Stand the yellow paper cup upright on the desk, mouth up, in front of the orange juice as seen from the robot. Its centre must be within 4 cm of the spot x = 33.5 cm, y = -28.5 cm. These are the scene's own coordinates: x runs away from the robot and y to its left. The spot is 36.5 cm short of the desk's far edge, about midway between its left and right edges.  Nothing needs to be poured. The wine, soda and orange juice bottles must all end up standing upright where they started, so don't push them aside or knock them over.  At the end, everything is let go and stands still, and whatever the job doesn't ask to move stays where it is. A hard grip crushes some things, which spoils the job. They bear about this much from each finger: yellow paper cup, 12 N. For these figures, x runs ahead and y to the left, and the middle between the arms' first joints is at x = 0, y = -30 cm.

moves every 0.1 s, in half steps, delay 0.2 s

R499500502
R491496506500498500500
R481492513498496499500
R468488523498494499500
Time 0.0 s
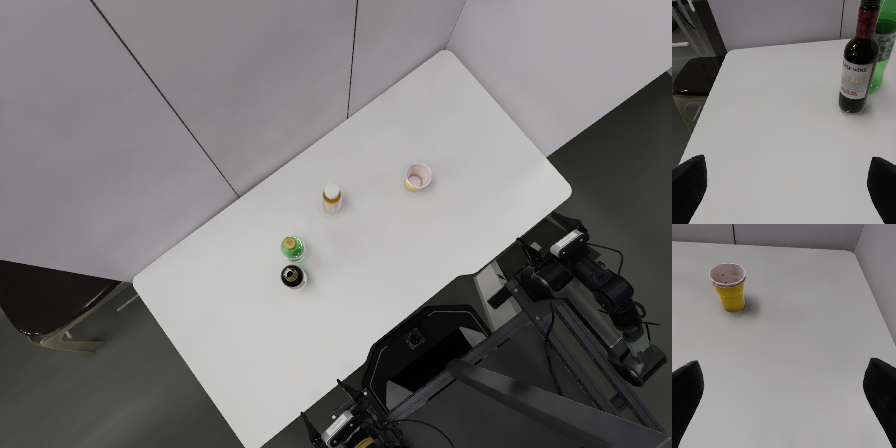C580 R619792303450549572580494560100 L487789203439551560575515564099

R453484533497490500500
R442482539499488502500
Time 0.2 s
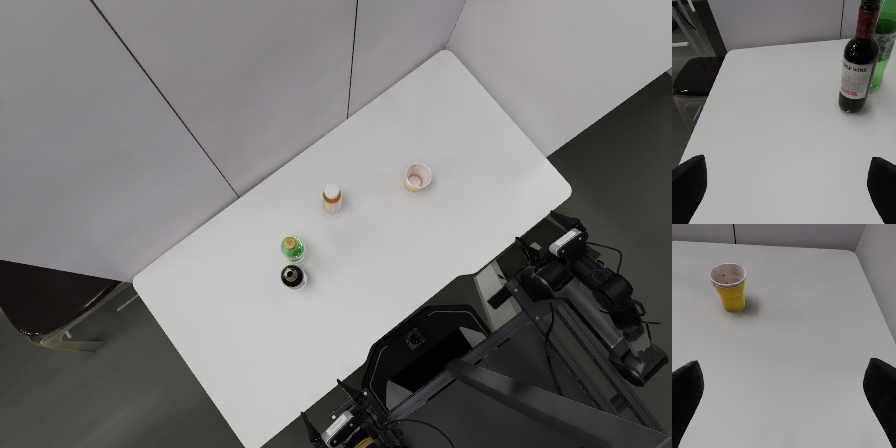C580 R617791304450550571579494560100 L487789203439551560575515564099

R431484546499488502500
R425488554499488502500
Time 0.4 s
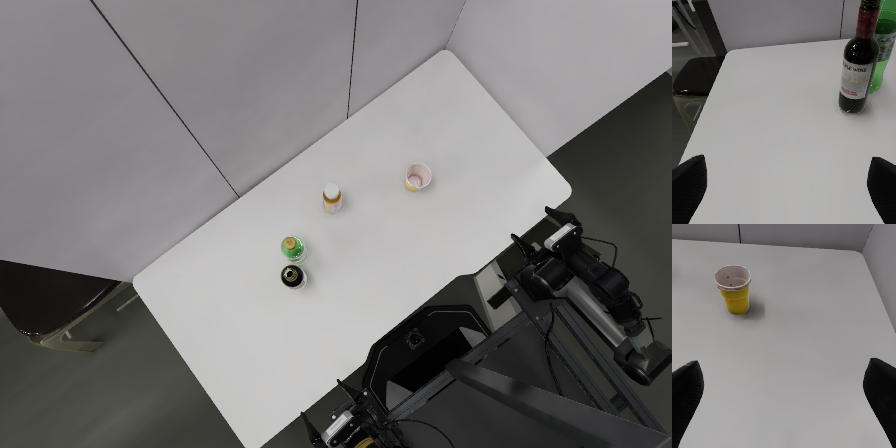C580 R614791306448551569578494563100 L487789203439551560575515564099

R417494558496488502500
R412502562496488502500
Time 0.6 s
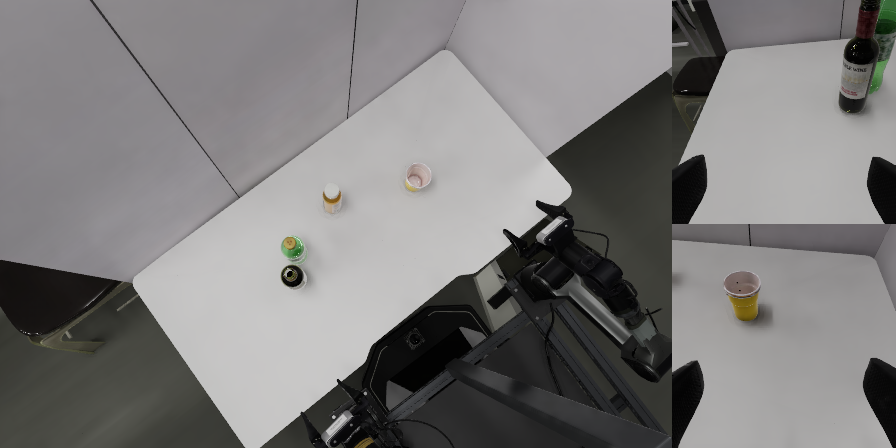C580 R607790311445552565575496566100 L487789203439551560575515564099

R408510561498488503500
R405522562498490503500
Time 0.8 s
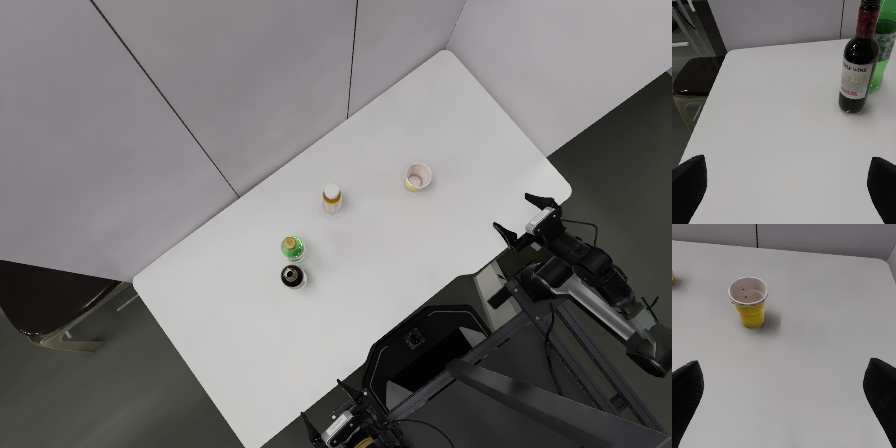C580 R602791314444554563573497568100 L487789203439551560575515564099

R406532560498492503500
R409542560496494505500
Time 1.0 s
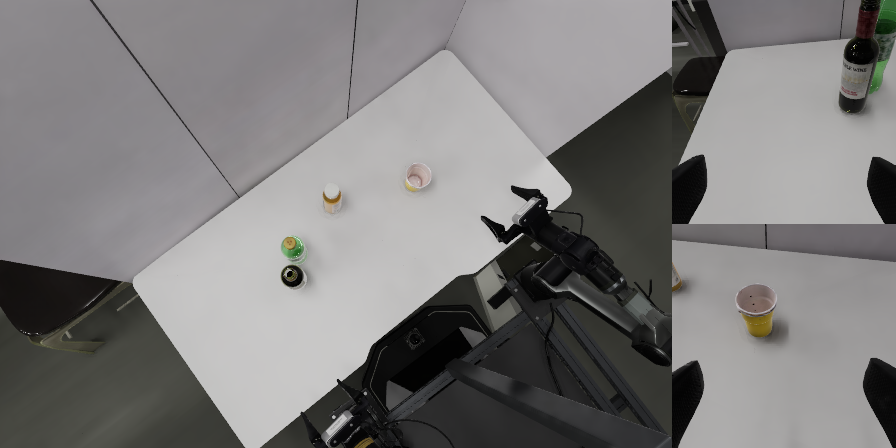C580 R595792319442555560571498571100 L487789203439551560575515564099

R414550556498494503500
R419556552499494502500
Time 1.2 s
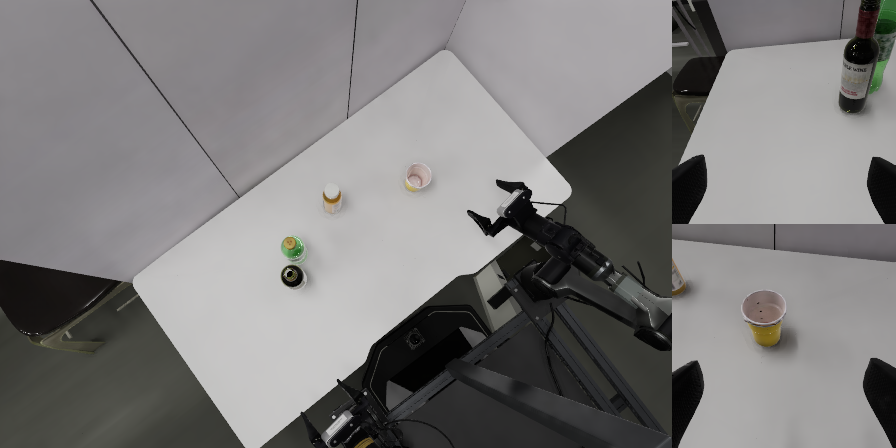C580 R588796323441556558569500572100 L487789203439551560575515564099

R426562547
R435564541499498502500
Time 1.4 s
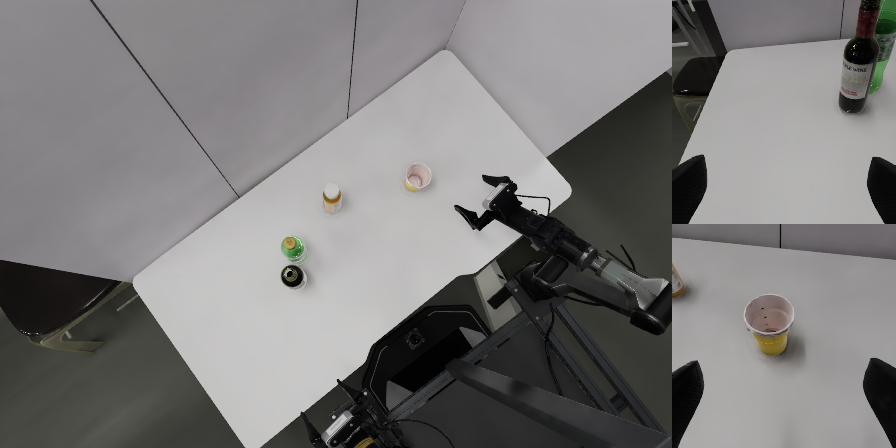C580 R581801328440557556568501573100 L487789203439551560575515564099

R445566534
R453562530502500501500
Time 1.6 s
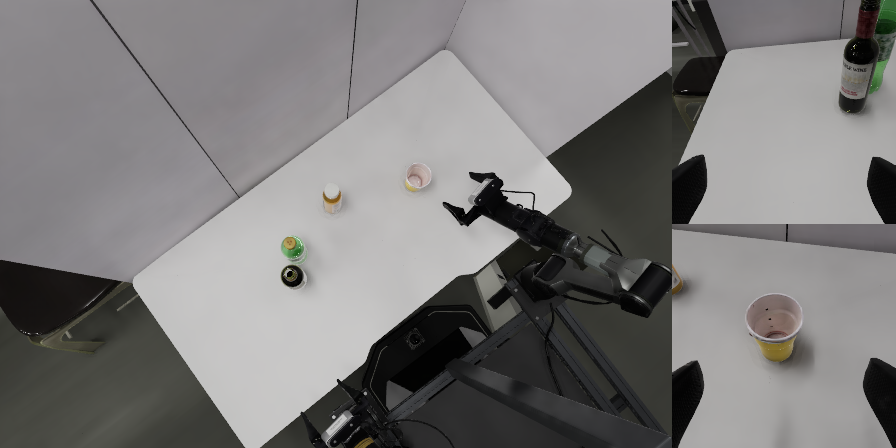C580 R575808331439559553567501574100 L487789203439551560575515564099

R462556524503498500500
R470548520
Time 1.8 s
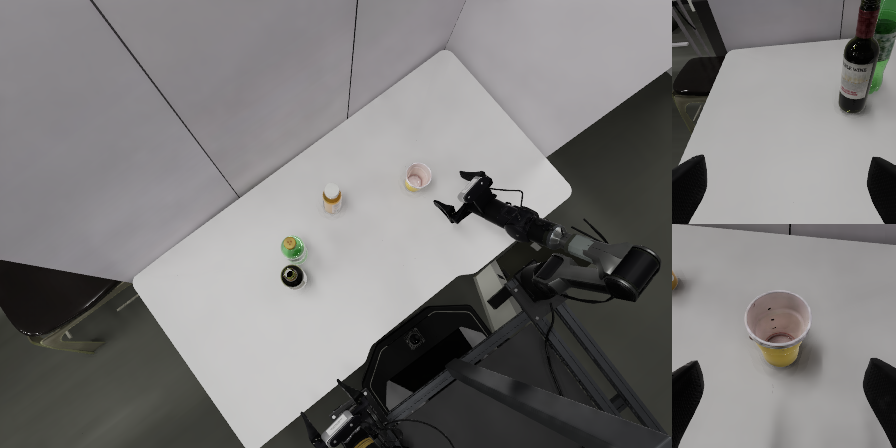C580 R571814333439560553567502574100 L487789203439551560575515564099

R477536515
R483522510
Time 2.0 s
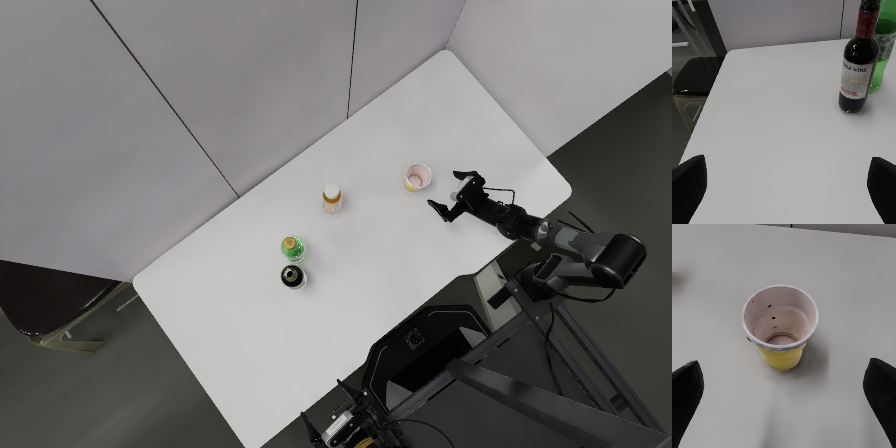C580 R569819335440560553567502574100 L487789203439551560575515564099

R488508506
R492502504
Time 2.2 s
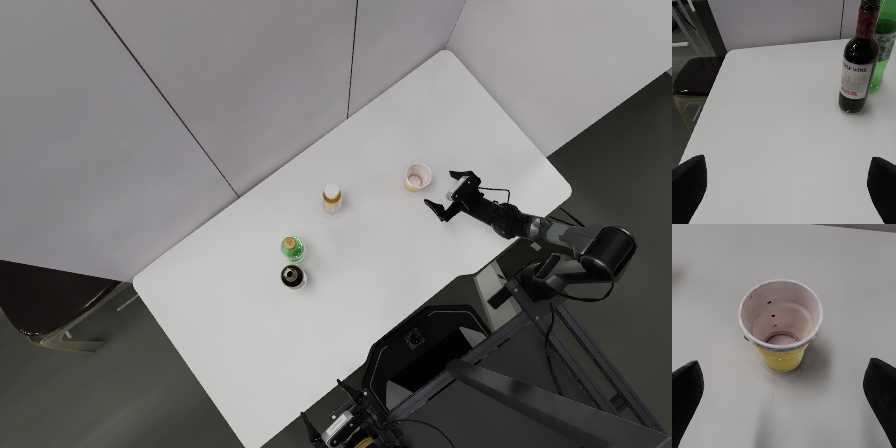C580 R567822336440560553567501574100 L487789203439551560575515564099

R495500504
R496500502
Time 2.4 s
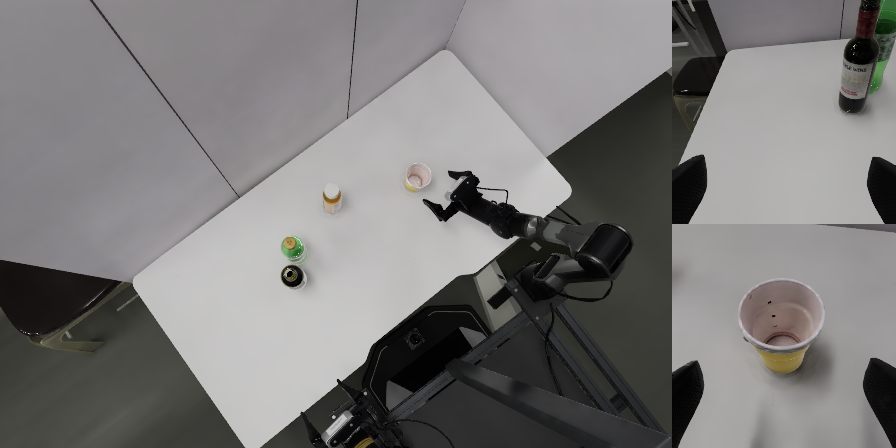C580 R567823336440560553567501575100 L487789203439551560575515564099

R496500502
R496498502
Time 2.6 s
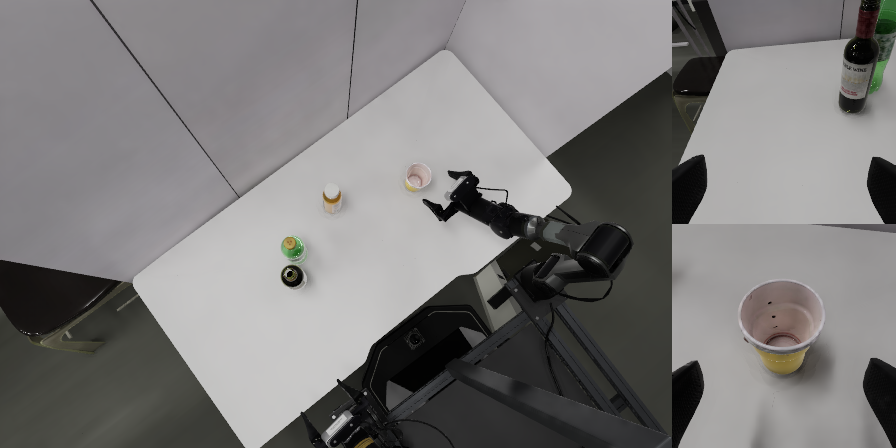C580 R566823336440560553567501575100 L487789203439551560575515564099

hold
hold
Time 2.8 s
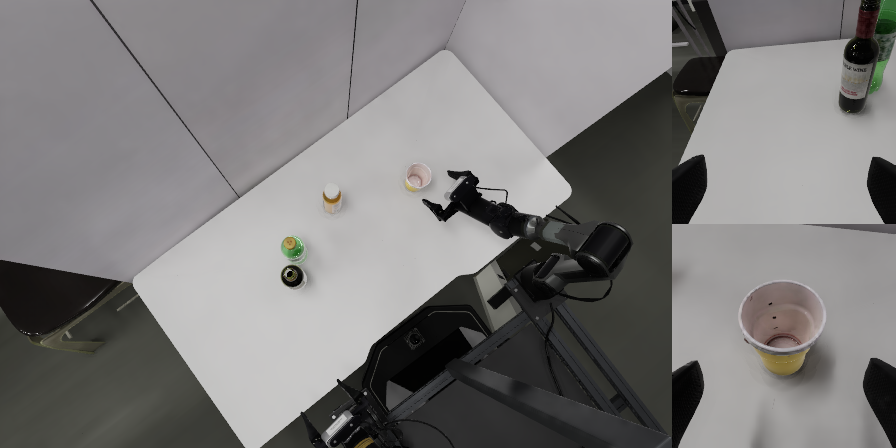C580 R566823336439559553566501575100 L487789203439551560575515564099

hold
hold
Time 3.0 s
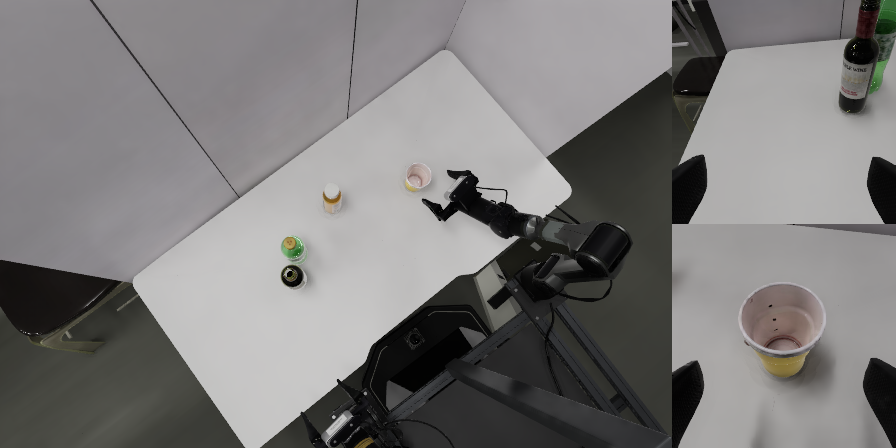C580 R566822337439559553566501575100 L487789203439551560575515564099

R486524512500500497495
R471546526500502497495
R472542524498502499495
R473540527500502500495
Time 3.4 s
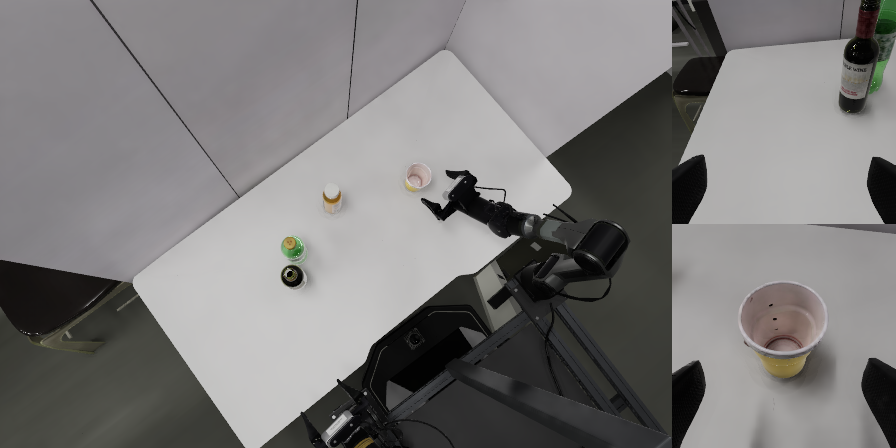C580 R565825337440560553566501575097 L487789203439551560575515564099

R473538527500502500495
R473538527500502500495
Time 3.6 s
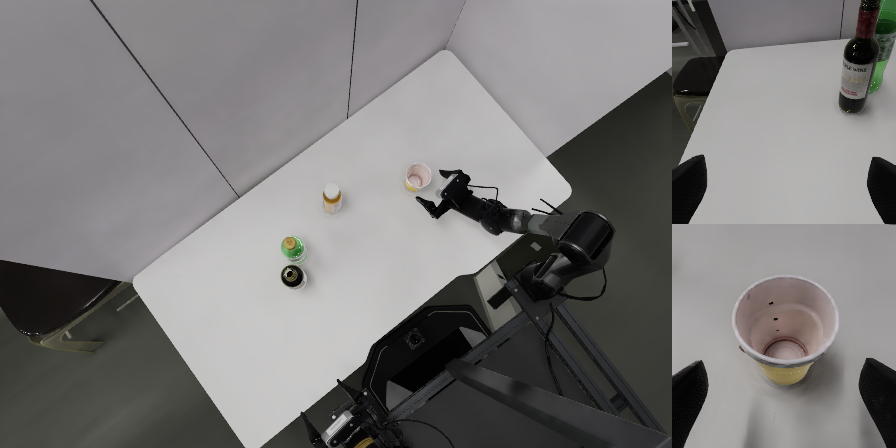C580 R561829340440560552566501575092 L487789203439551560575515564099

R478532523502502501495
R485520517502502501495
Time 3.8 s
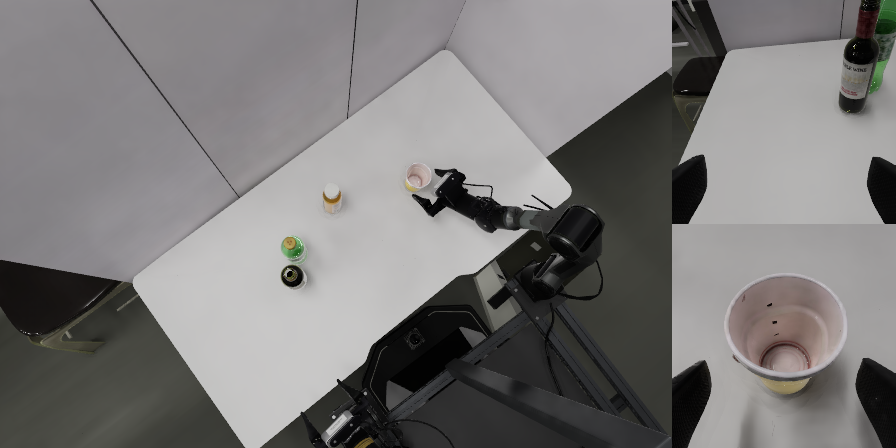C580 R560832342440561552566501575089 L487789203439551560575515564099

R488514513502502501495
R488512513500500500495
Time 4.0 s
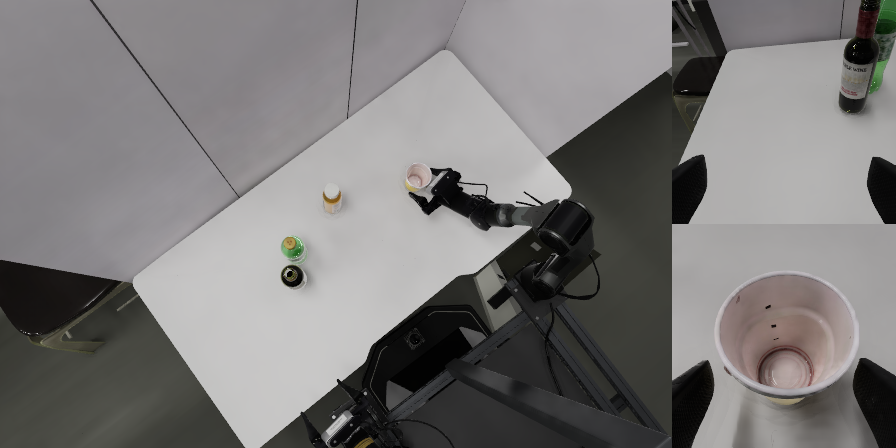C580 R558835343440561553566500575086 L487789203439551560575515564099

R489512514500500500495
R491510513500502500495
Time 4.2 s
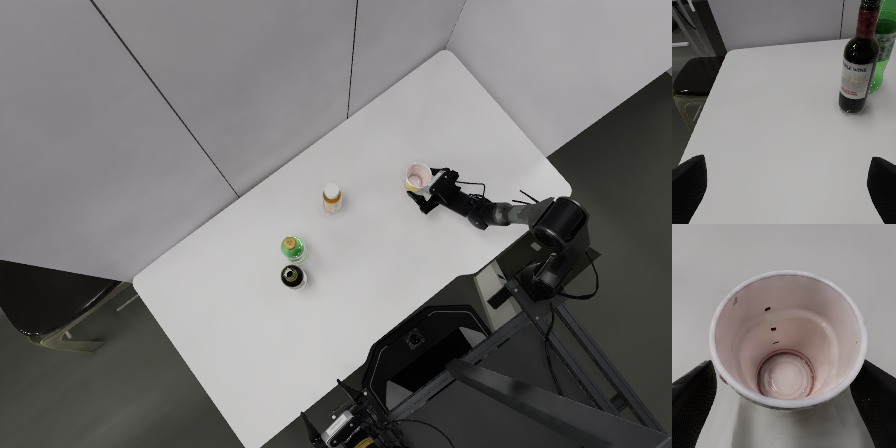C580 R557836344440560553566500575082 L487789203439551560575515564099

R492510511
R492510511
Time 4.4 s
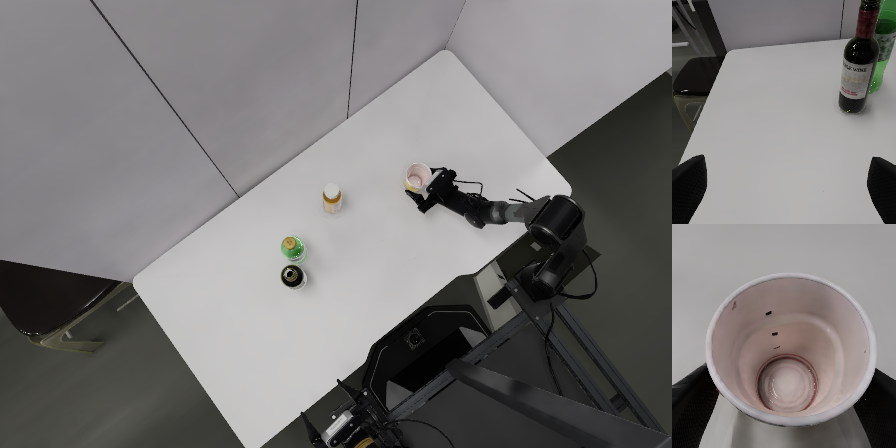C580 R555837345440560553566500575079 L487789203439551560575515564099

R492510514
R494506511
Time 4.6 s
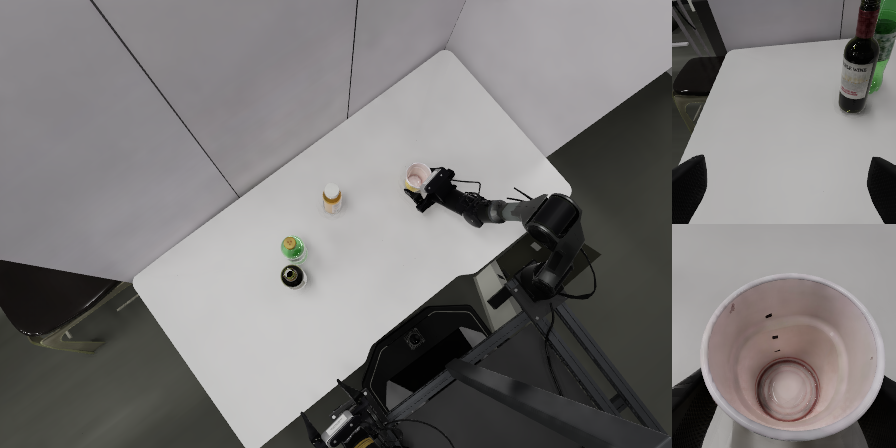C580 R554838346440560553566500575077 L487789203439551560575515564099

R500502507499502502495
R504500505499502502495
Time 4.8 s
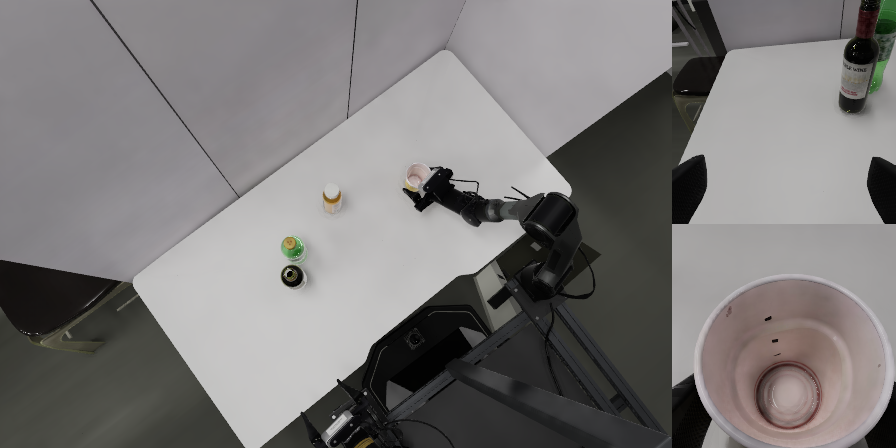C580 R553839347440560553566500575077 L487789203439551560575515564099

R505500504499502502495
R503500502500502500495
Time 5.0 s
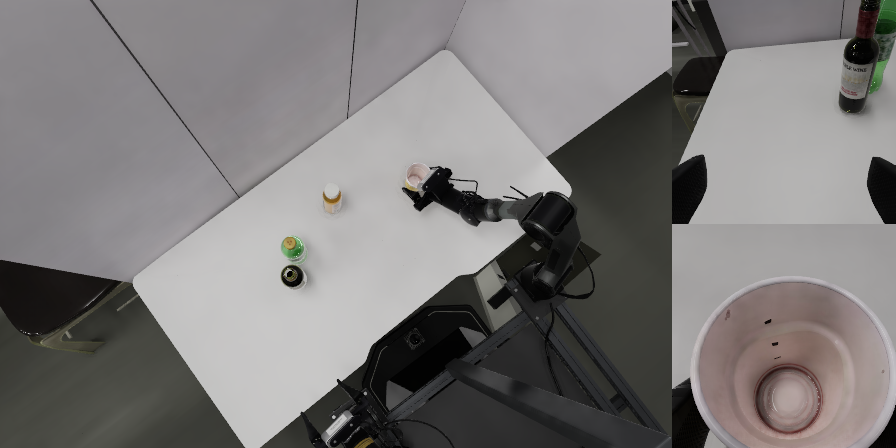C580 R553840347440560552566500575074 L487789203439551560575515564099

R503500502500502500495
R503500502500502500495
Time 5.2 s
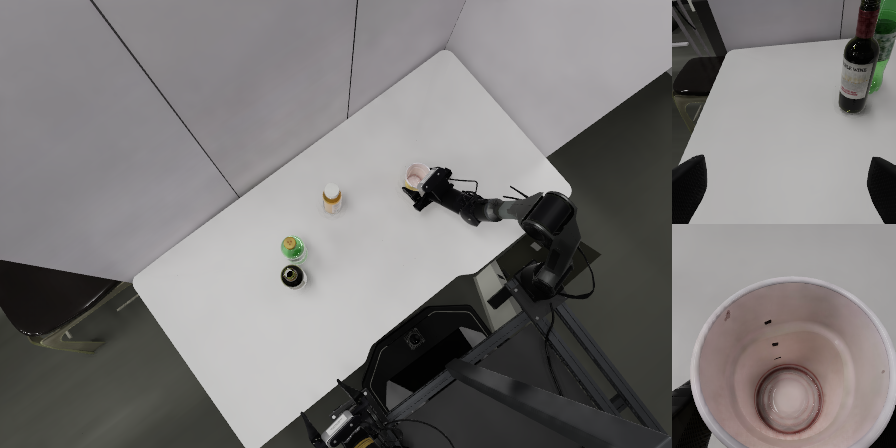C580 R553839347440560552566501575069 L487789203439551560575515564099

R503500502500502500495
R503500502500502500495
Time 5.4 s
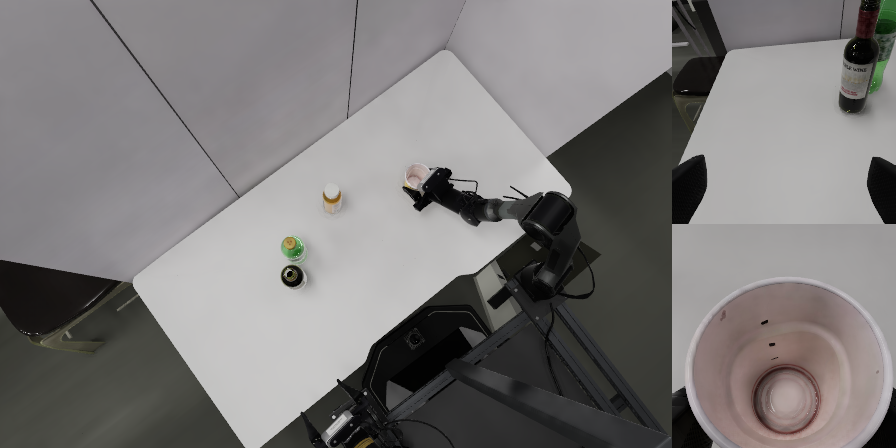C580 R553839347440560552566501575067 L487789203439551560575515564099

hold
hold
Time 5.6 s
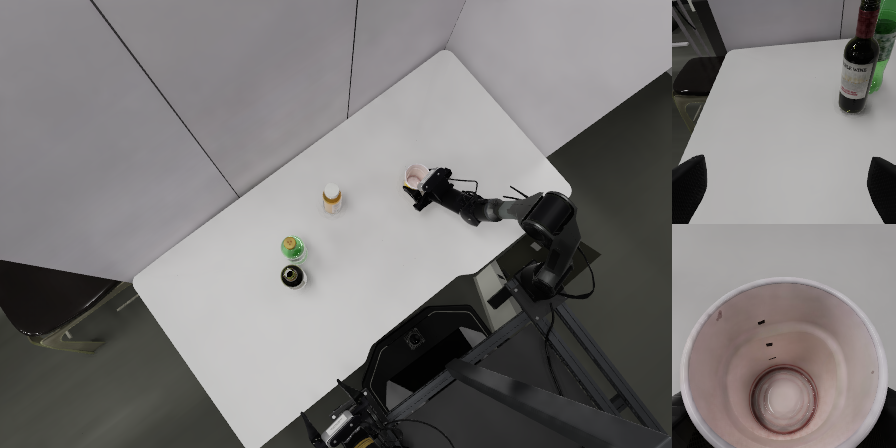C580 R553839347440560552566501575064 L487789203439551560575515564099

hold
hold
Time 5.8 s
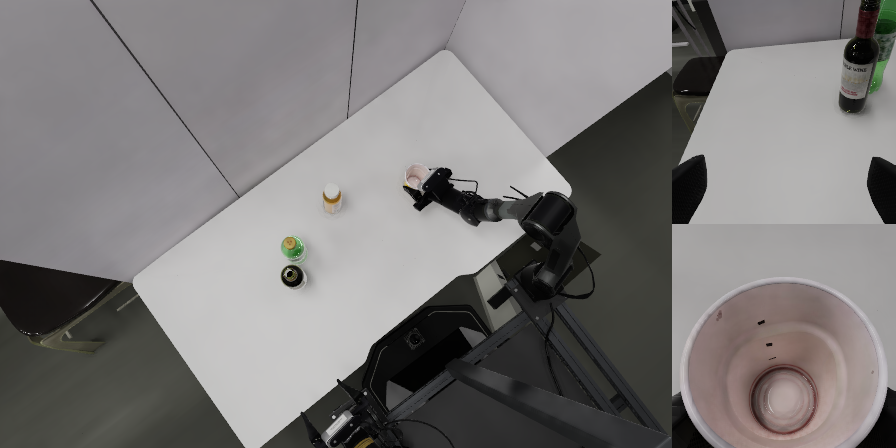C580 R553839347440560553566501575064 L487789203439551560575515564099

hold
hold
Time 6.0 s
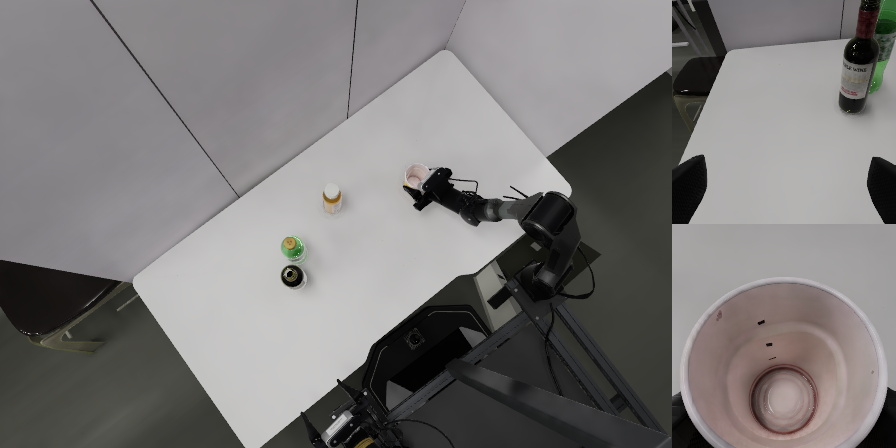C580 R553839347440560553567501575063 L487789203439551560575515564099

hold
R500484497500498500495
R496468495500498500508
R489448482498494499500
R481436469498490499500
